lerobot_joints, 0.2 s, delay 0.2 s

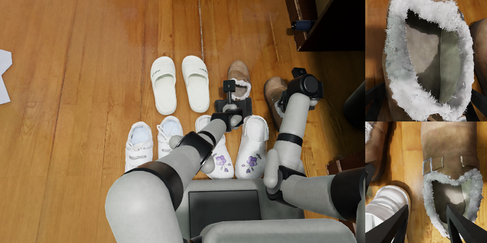R joints 1 -15 18 -99 -84 71 -83, 467 -270 119, 25 16 -95, -1 -99 -17, 45. L joints -19 -20 -34 -24 40 2 4, 513 -112 41, 61 -40 -68, -14 -90 40, 88. Camera 50 128 988, 38 -2 -92, -3 -100 1
{"right_j1.pos": 0.7, "right_j2.pos": -14.8, "right_j3.pos": 18.4, "right_j4.pos": -99.5, "right_j5.pos": -84.1, "right_j6.pos": 71.5, "right_j7.pos": -82.9, "right_grip.pos": 50, "left_j1.pos": -19.3, "left_j2.pos": -19.5, "left_j3.pos": -33.7, "left_j4.pos": -23.9, "left_j5.pos": 39.7, "left_j6.pos": 1.8, "left_j7.pos": 3.7, "left_grip.pos": 98}

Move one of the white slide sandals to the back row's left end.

{"right_j1.pos": 0.7, "right_j2.pos": -14.8, "right_j3.pos": 18.4, "right_j4.pos": -99.5, "right_j5.pos": -84.1, "right_j6.pos": 71.5, "right_j7.pos": -82.9, "right_grip.pos": 51, "left_j1.pos": -16.2, "left_j2.pos": -17.0, "left_j3.pos": -32.9, "left_j4.pos": -31.9, "left_j5.pos": 37.6, "left_j6.pos": 5.8, "left_j7.pos": 5.9, "left_grip.pos": 100}
